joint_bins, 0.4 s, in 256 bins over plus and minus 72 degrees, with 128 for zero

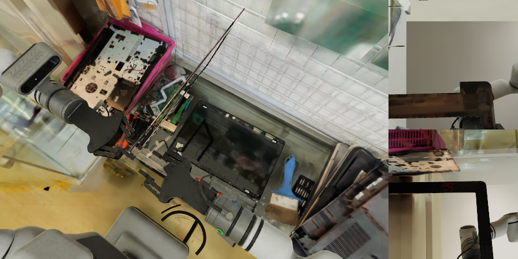R joints -94 -25 -7 -82 42 -81 252, 319 -50 332, 5 99 -10, -100 4 0, 39. L joints 123 49 -60 82 -10 60 -97, 320 -17 385, -4 -100 9, -100 4 0, 17. Camera 289 -170 775, 29 19 -94, 52 -86 -1

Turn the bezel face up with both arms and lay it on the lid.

133 122 131 120 132 142 125 161 128 128 128 128 128 128 128 0
